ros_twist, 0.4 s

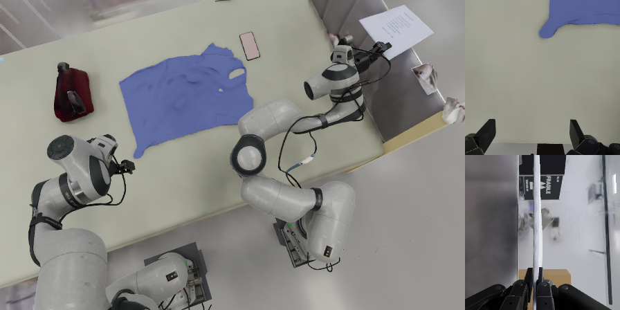R 501 -737 400, 21 -98 0, -1 -1 100, 9. L 391 341 254, -1 0 -100, 1 -100 0, 89. Camera 76 3 1226, 25 -9 -96, -32 -95 0

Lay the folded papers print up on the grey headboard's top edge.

right_twist: {linear: {x: 0.009, y: -0.055, z: -0.041}, angular: {x: -0.11, y: -0.01, z: -0.04}}
right_gripper: {position: 0.000}
left_twist: {linear: {x: 0.000, y: 0.000, z: 0.000}, angular: {x: 0.00, y: 0.00, z: 0.00}}
left_gripper: {position: 0.089}
